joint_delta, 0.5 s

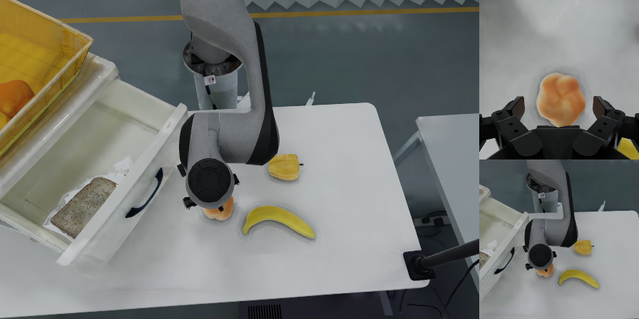R joints 6 40 -10 -90 3 110 109, 618 -33 96, -31 -4 -95, -36 93 8, 85. Camera 931 7 862, -47 5 -88, 9 100 1

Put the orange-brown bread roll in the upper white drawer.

R497531506440504585493501
